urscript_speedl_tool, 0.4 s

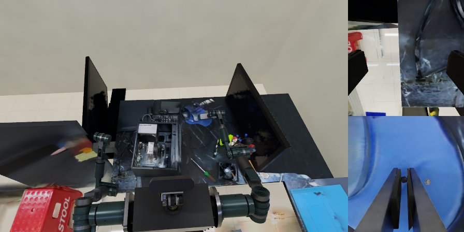R 275 1371 915, -6 89 45, 99 0 13, 5. L -455 1257 529, 1 100 3, 100 -1 7, 80. Camera 1393, 0 83 56, 100 0 0

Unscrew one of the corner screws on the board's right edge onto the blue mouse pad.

speedl(in_tool([-0.010, 0.000, 0.006, 0.00, 0.00, 0.00]), a=5) # right
rq_move(255) # right
speedl(in_tool([0.000, 0.000, 0.000, 0.00, 0.00, 0.00]), a=5) # left
rq_move(0) # left
